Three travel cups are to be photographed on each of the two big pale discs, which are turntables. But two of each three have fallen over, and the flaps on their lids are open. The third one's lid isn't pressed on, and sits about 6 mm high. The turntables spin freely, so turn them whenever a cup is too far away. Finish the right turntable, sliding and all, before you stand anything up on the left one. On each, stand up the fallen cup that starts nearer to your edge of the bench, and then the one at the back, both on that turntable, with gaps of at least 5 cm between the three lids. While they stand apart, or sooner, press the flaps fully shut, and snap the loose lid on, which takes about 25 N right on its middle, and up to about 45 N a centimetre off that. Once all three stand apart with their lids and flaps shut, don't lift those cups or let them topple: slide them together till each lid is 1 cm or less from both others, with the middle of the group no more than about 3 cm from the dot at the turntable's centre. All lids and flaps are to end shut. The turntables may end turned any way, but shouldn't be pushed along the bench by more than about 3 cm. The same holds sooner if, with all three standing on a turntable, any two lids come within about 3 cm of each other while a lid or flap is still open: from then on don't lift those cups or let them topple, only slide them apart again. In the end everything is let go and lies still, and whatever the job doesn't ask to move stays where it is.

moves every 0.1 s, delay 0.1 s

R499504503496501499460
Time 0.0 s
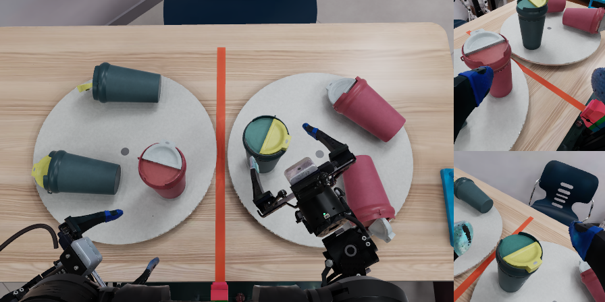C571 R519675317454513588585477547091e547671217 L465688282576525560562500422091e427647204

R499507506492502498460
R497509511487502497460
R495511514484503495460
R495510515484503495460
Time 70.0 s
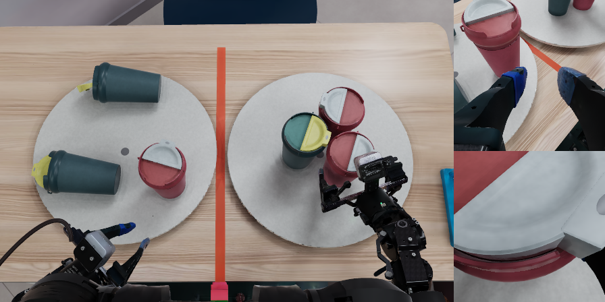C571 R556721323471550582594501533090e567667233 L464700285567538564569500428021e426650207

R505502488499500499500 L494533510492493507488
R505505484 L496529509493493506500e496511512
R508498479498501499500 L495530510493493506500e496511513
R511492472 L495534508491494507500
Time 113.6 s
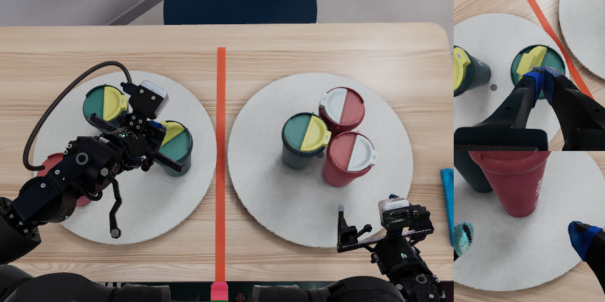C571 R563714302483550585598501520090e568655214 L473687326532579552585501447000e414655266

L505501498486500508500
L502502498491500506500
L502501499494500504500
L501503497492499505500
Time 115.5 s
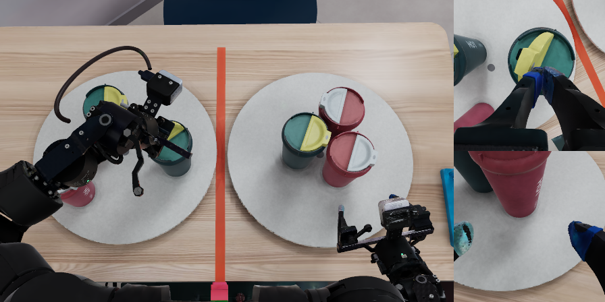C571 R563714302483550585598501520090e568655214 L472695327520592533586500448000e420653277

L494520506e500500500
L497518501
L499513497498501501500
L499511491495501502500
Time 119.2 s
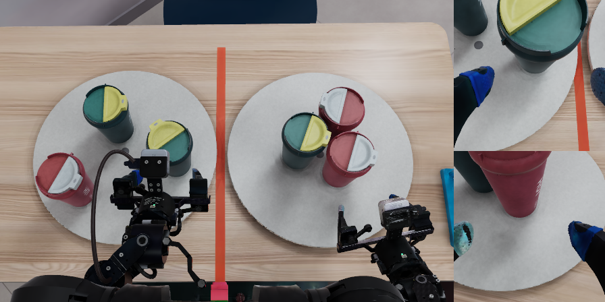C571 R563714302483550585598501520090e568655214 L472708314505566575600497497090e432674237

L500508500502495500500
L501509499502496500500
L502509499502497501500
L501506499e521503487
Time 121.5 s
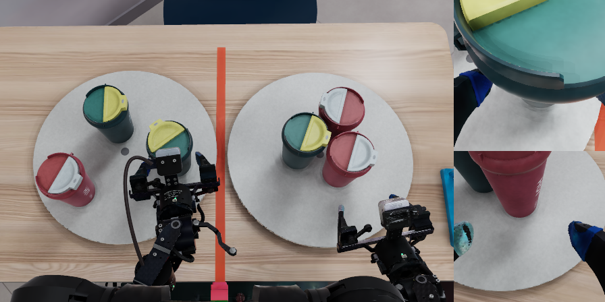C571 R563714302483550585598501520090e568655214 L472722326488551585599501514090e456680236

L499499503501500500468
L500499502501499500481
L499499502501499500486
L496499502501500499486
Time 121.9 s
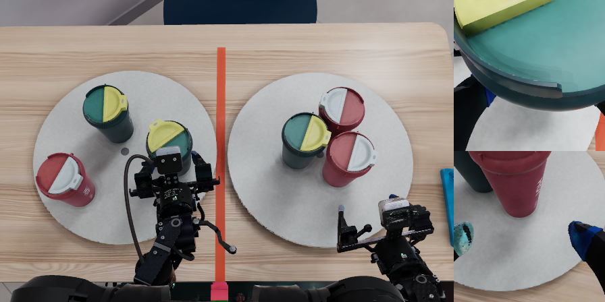C571 R563714302483550585598501520090e568655214 L472722327488550586599502513073e456680236

L492499503500500500486
L483499505
L476500505
L479499505
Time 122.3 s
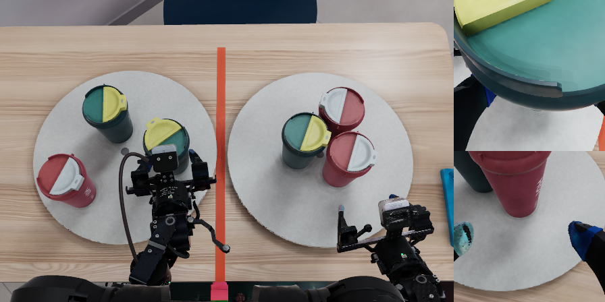C571 R563714302483550585598501520090e568655214 L469722328489550586599501512073e454680236

L484499504
L485499504
L484499504
L486499503
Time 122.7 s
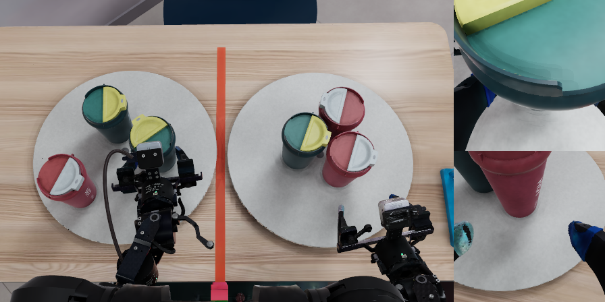C571 R563714302483550585598501520090e568655214 L463722330489550586599501513073e451680237

L490499503
L490499503
L490499503
L489498503
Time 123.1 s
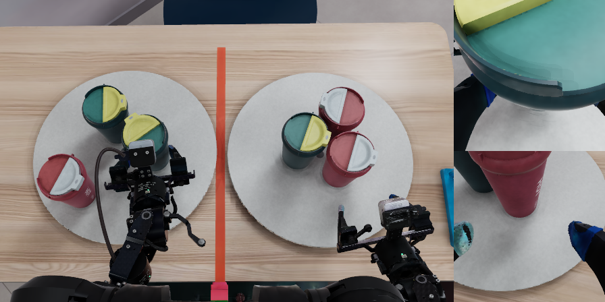C571 R563714302483550585598501520090e568655214 L460722330489550586599501513073e449680237

L490498503
L493499502
L496499502
L497498502
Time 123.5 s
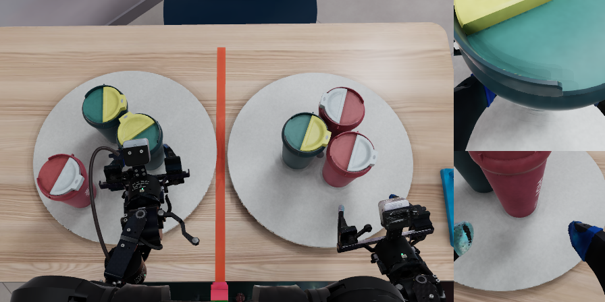C571 R563714302483550585598501520090e568655214 L458722331488550586599501513073e448680237

L497499501
L497498501
L497499501
L497499501
L499499501
hold
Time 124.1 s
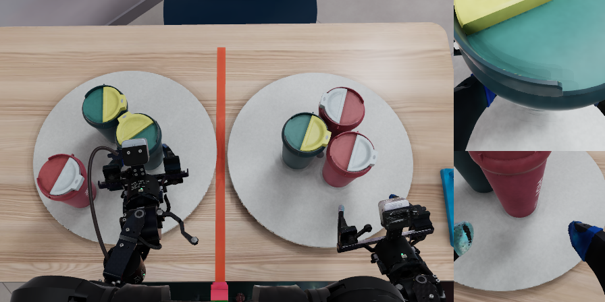C571 R563714302483550585598501520090e568655214 L457722331488550586599501513073e448680237

hold
L500499501501500500519
L500499500500500500519
L500499500500500500513
hold
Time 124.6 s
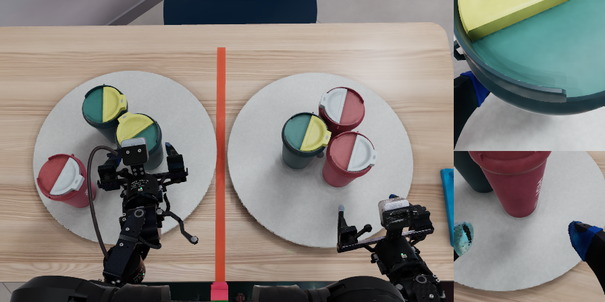C571 R563714302483550585598501520090e568655214 L457722331488549586599501514089e448680237

L502505488
L504510477500501500500
L504514466498503500500
L503512464498505500500
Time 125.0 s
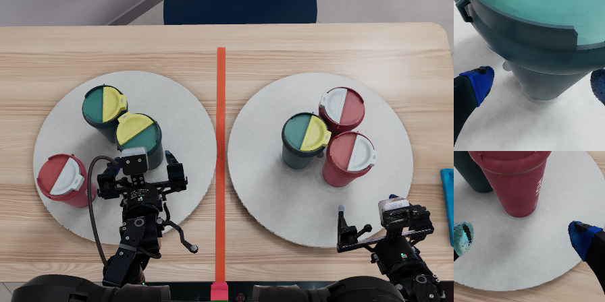C571 R563714302483550585598501520090e568655214 L456724326487549586599502513090e447679233

L502510463499505500500
L502508475499503500500
L495505476498505500500
L488501473499508501500
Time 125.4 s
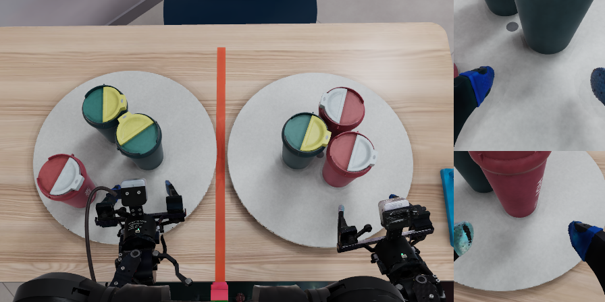C571 R563714302483550585598501520090e568655214 L456728314492551586600503507090e445675224

L482504465497508503500
L489503476498505501500
L486497482499505501500
L479493480499507501500
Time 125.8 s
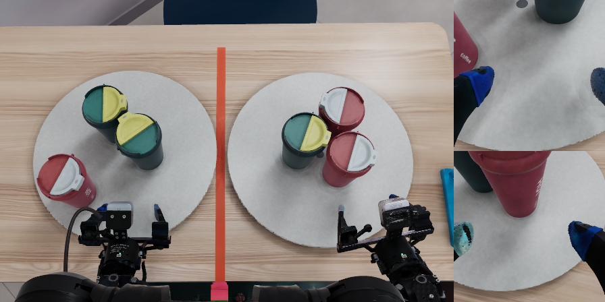C571 R563714302483550585598501520090e568655214 L451729303499553585600505498090e438669217

L472493475499507502500
L483495482499505501500
L481494488499506501500
L474490490500509500500
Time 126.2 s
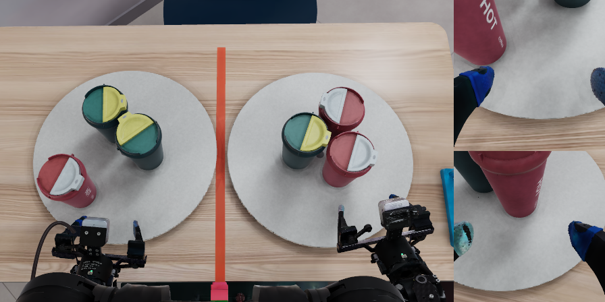C571 R563714302483550585598501520090e568655214 L442726296506554584599507489090e430661214

L465489488499509502500
L478494491498506501500
L479497496498507500500
L479496499499509499500
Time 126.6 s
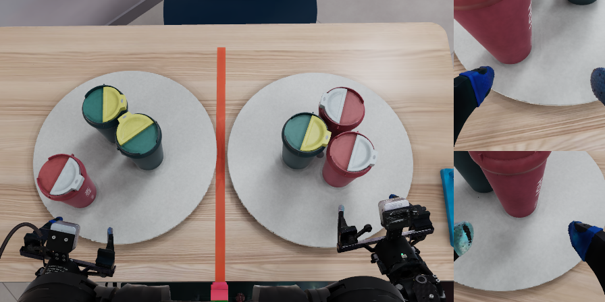C571 R563714302483550585598501520090e568655214 L432722293515554583597507477090e421654214

L473496501499508501500
L481498499499506500500
L484499499499505500500
L490499499499503499500
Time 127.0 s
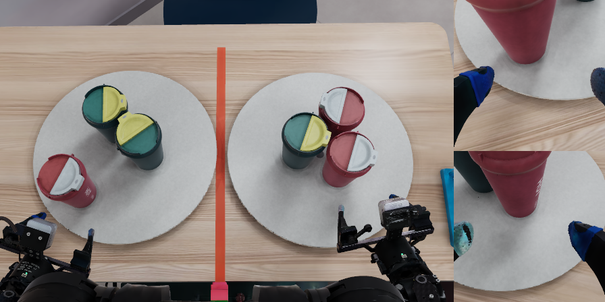C571 R563714302483550585598501520090e568655214 L424721294524554580594507467090e416651218

L491499502499503500500
L494498503500504499500
L494498504500503499500
L494499503500503499500
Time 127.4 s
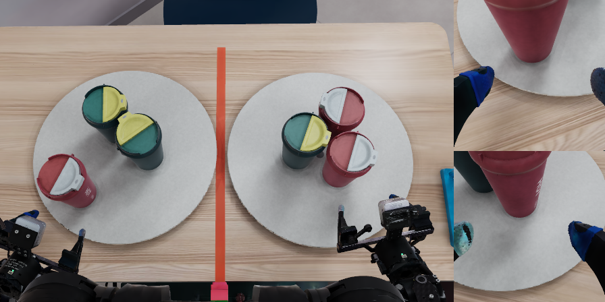C571 R563714302483550585598501520090e568655214 L420720294529555579593506463090e414650221

L495499504500503499500
L494499504500503499500
L498500501
hold
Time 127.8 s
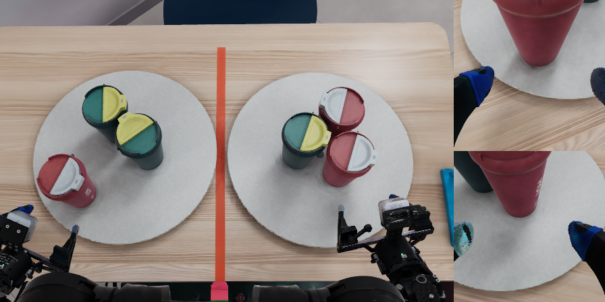C571 R563714302483550585598501520090e568655214 L418719296532554578591505460090e413650223

L502501498
L502501499
L501501499
hold
hold
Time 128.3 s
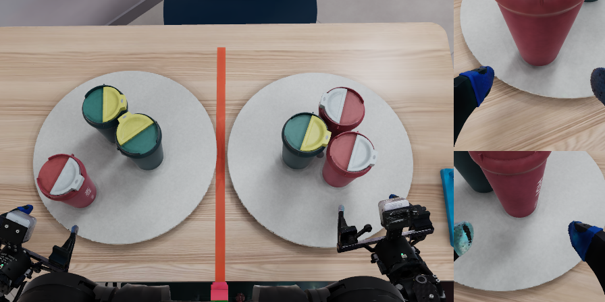C571 R563714302483550585598501520090e568655214 L418719296532554578591504459090e412650223

hold
L497500501499504500500
L493499502498507499500
L499500516499508498500
L510503528500507498500
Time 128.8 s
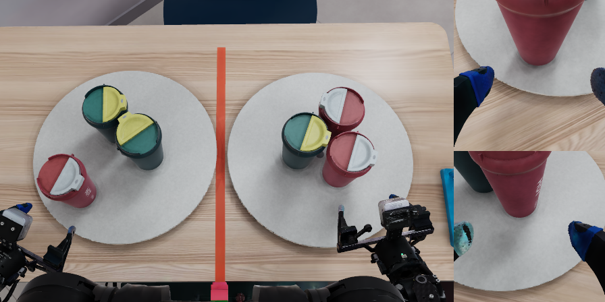C571 R563714302483550585598501520090e568655214 L417719297539555574588502453090e411650226

L511502526501505498500
L512502524503502498500e500509518
L513507523502500498500e502511518
L512505518502501498500
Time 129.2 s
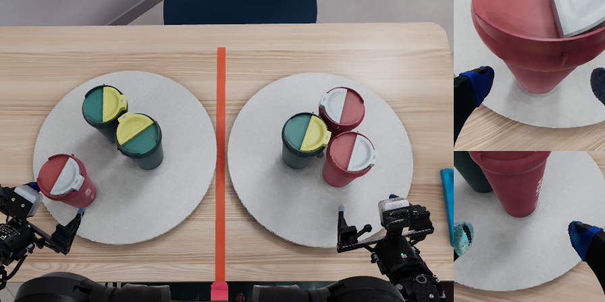C571 R563714302483550585598501520090e568655214 L422721307545552572585500447090e411655233

L505501513503499499500
L503503504501499499468
L502502500500500499468
L500500500500500500481e496495504
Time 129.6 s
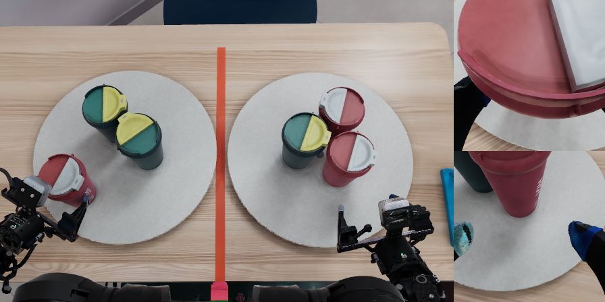C571 R563714302483550585598501520090e568655214 L424721312546550574585501447076e412657237

L500500500500500500485e495494504
L504501502499500500485
L508501506500500500485
L514501514
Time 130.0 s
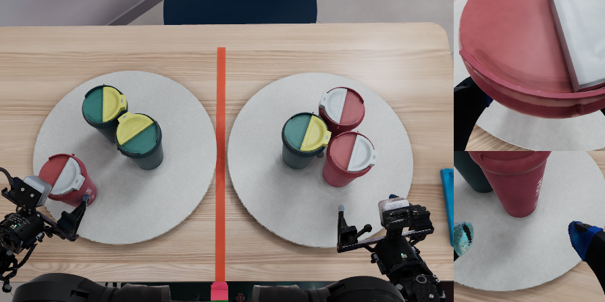C571 R563714302483550585598501520090e568655214 L425721312546550574585501447074e411656238

L519500518
L515500513
L513500510
L511500511e499501508
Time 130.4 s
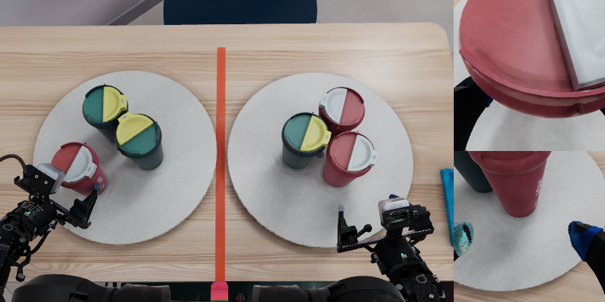C571 R563714302483550585598501520090e568655214 L430721318545550574585501447074e413659240

L513500510e499501509
L511501507
L508501506
L506501506
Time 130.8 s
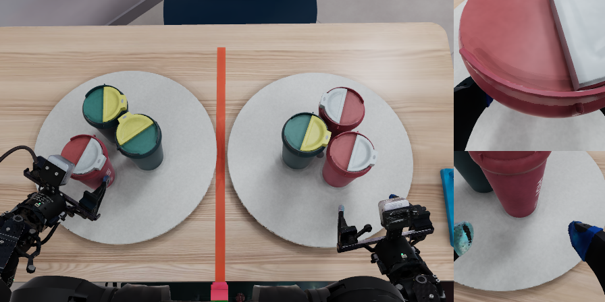C571 R563714302483550585598501520090e568655214 L433721321546550574585501447074e413660242

L507501505
L507500505
L507500505
L506500504
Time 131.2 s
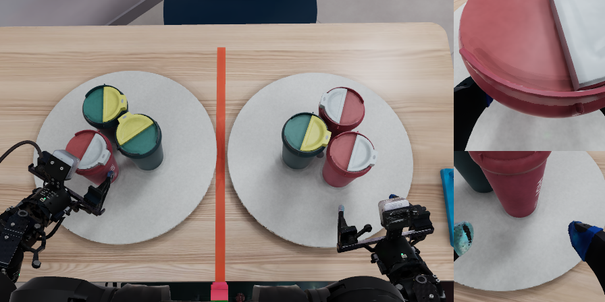C571 R563714302483550585598501520090e568655214 L435721324545550574585501447074e414661243

L504500502
L502500500
hold
hold
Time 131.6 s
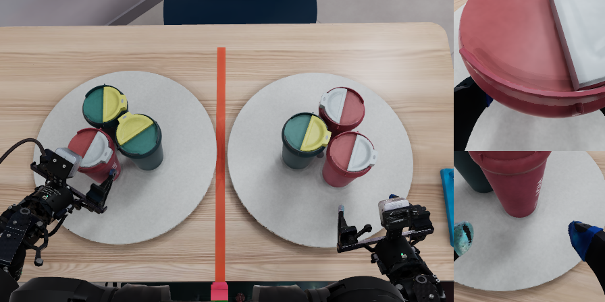C571 R563714302483550585598501520090e568655214 L436721324545550574585501447074e415662244

hold
hold
hold
hold
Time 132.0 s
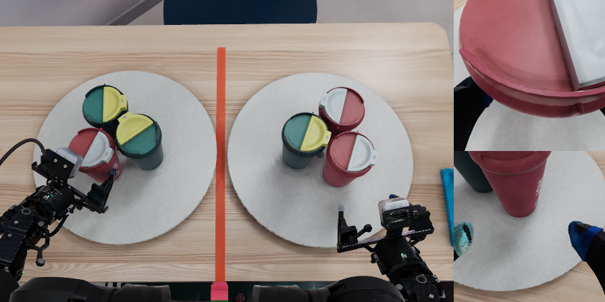C571 R563714302483550585598501520090e568655214 L436721324545549574585501447074e415662244

L501501500500500500518
L501501500500500500518
L499500500500499500512
L498499501
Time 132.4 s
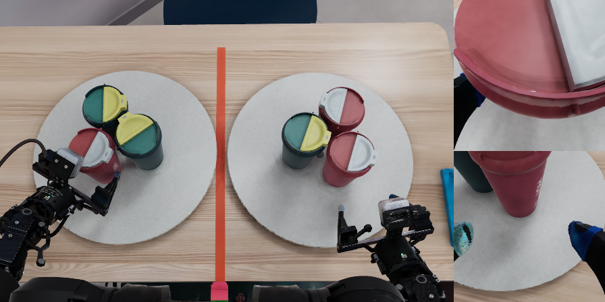C571 R563714302483550585598501520090e568655214 L437722324546550574585501447089e414661244

L493499490
L487500480499500500500
L482496473
L483490475
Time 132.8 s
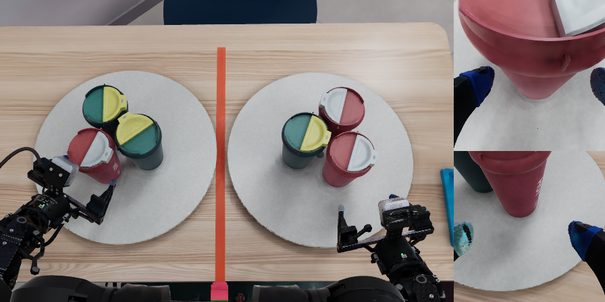C571 R563714302483550585598501520090e568655214 L434721319546550573585500447090e413659241

L486489478
L489492482
L491493487
L493494490
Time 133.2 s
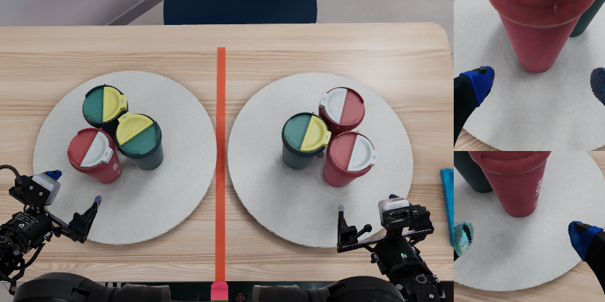C571 R563714302483550585598501520090e568655214 L429718311546551573585500447090e409651237

L494493492
L495494493
L495495495
L496496495
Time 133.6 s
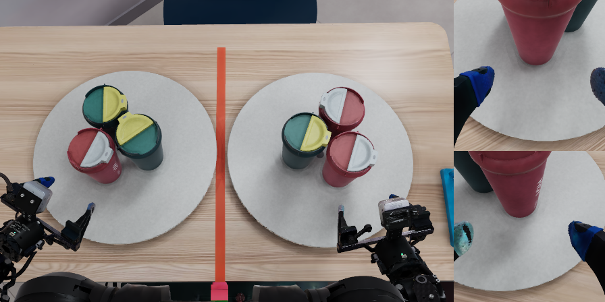C571 R563714302483550585598501520090e568655214 L427716307546551573585500447090e407647236

L496495495
L496495495
L496496497
L498498499
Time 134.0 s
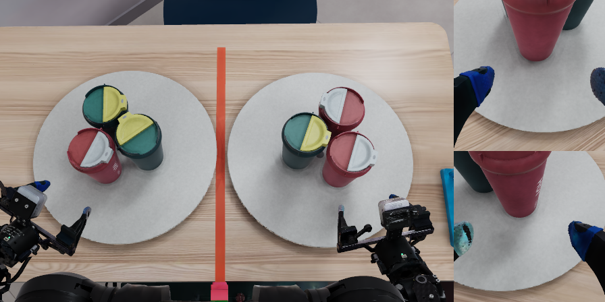C571 R563714302483550585598501520090e568655214 L426715305546551573585500447090e406645235

L499499501
L499499501
L499499501
hold
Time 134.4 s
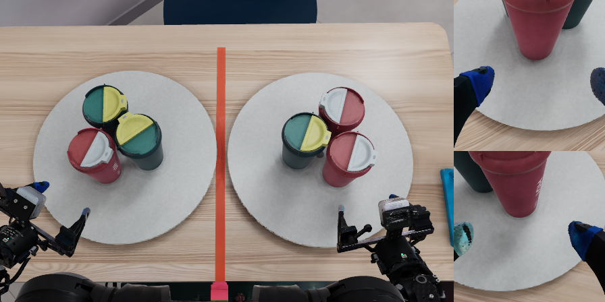C571 R563714302483550585598501520090e568655214 L425715305546551573585500447090e406645235

L499499501
hold
hold
hold
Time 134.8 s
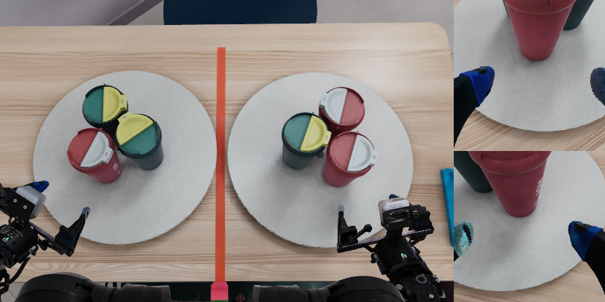C571 R563714302483550585598501520090e568655214 L425714305546551573585500447090e406645235

hold
hold
hold
hold
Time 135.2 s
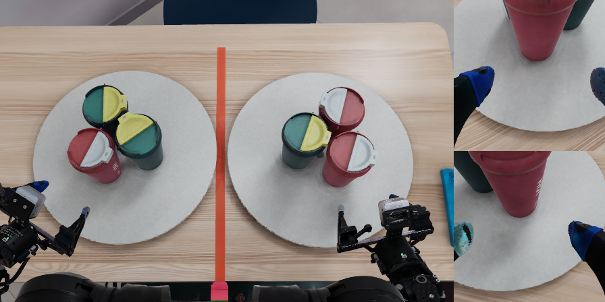C571 R563714302483550585598501520090e568655214 L425714305546550573585500447090e406645235

done
